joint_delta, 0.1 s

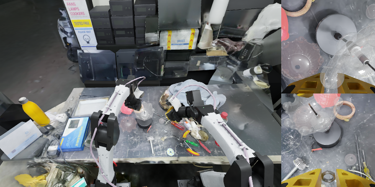R joints 6 74 62 -39 -32 -32, 324 -103 230, 47 60 -65, 77 -63 -2, 14. L joints -16 117 113 -76 11 12, 406 78 178, 12 -23 -96, -49 -86 15, 12. Camera -114 49 842, 70 0 -71, -3 -100 -3

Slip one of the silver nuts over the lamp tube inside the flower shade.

R500500500500500500495 L500500500500500500496
